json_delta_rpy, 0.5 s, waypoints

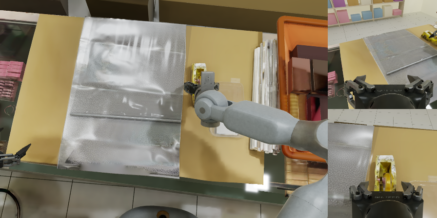R 611 -96 47, 62 5 -79, 9 -100 0, 81. L 301 454 223, 75 -31 -58, -39 -92 -1, 102. Camera 103 -9 1155, 33 3 -94, 10 -100 0

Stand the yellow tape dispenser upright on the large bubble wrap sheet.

{"right": {"position": {"x": 5.7, "y": 0.3, "z": -9.0}, "rotation": {"roll": -0.2, "pitch": 0.2, "yaw": -0.5}, "grip": 0.38}}
